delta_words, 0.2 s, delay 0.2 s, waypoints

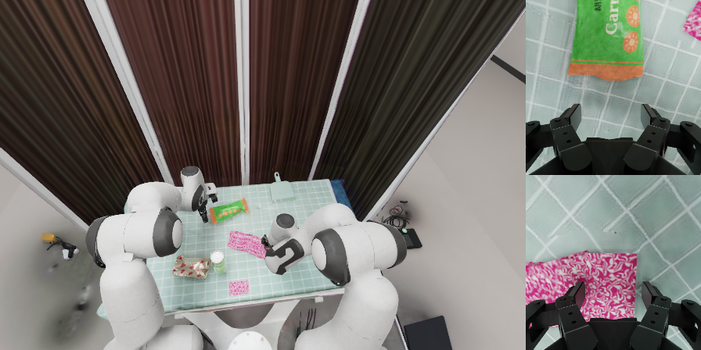R 76 1145 473, -8 100 4, 83 9 -56, 65. L -269 1093 641, 1 100 -2, 40 -3 -91, 68. Camera 1161, 2 77 64, 100 -2 0

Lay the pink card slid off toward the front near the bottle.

R up 2 tipaway 0 close 13 L right 1 down 1 open 1
